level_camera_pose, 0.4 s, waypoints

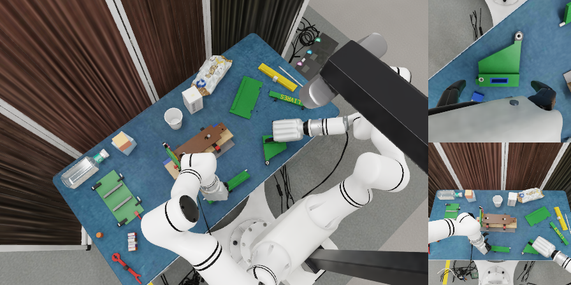R 258 1094 395, 0 100 0, -100 0 -8, 97, tips -7 44 130, -8 157 136, -15 88 81, -33 87 76, -52 92 73. L -17 1053 240, -12 62 78, 24 78 -58, 31, tips -7 72 138, -6 125 145, 6 89 89, 23 90 84, 42 97 82. Camera 1201, 0 94 33, 100 0 0
R564773349500600500400500492097t500500500i500500500m500500500r500500500l500500500 L496763310488562578524578442031t500500500i500500500m500500500r500500500l500500500

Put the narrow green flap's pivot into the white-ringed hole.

R564773349500600500400500492103t500501500i500499500 L510789299485584551542553426028
